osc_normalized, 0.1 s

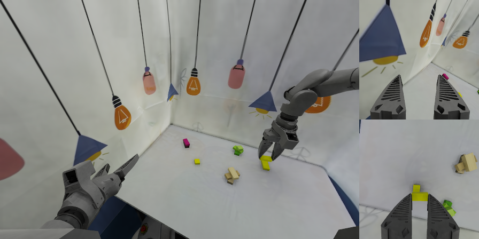R 316 -429 69, 0 0 -100, 25 97 0, 52. L 213 256 171, 93 -1 -38, 11 -95 30, 119. Base. Camera -117 24 588, 84 0 -55, -1 -100 -1

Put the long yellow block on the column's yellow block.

[-0.004, -0.025, -0.012, 0.000, 0.000, 0.000, 0.32, 0.000, 0.000, 0.000, 0.000, 0.000, 0.000, -0.99, 0.000, 0.000, 0.000]
